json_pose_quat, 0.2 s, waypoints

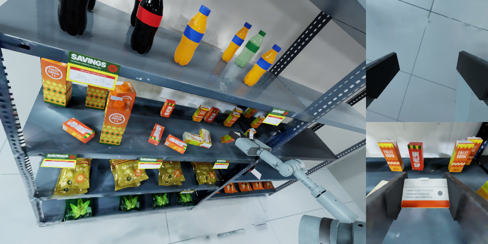R 539 -842 111, 86 -30 -42, -33 -94 0, 48. L 317 418 -360, 24 3 -97, 0 -100 -3, 88. Base. Head -42 52. Camera 333 -26 614, 42 -66 -62, -52 -74 43
{"right": {"position": [0.539, -0.842, 0.111], "rotation": [0.088, 0.830, -0.141, 0.533], "gripper": 0.048}, "left": {"position": [0.317, 0.418, -0.360], "rotation": [0.013, -0.992, 0.002, -0.122], "gripper": 0.088}, "base": [0.000, 0.000, 0.000], "head": [-0.738, 0.906]}

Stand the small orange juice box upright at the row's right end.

{"right": {"position": [0.561, -0.850, 0.115], "rotation": [0.073, 0.876, -0.145, 0.454], "gripper": 0.043}, "left": {"position": [0.317, 0.418, -0.361], "gripper": 0.087}, "base": [0.000, 0.000, -0.001]}
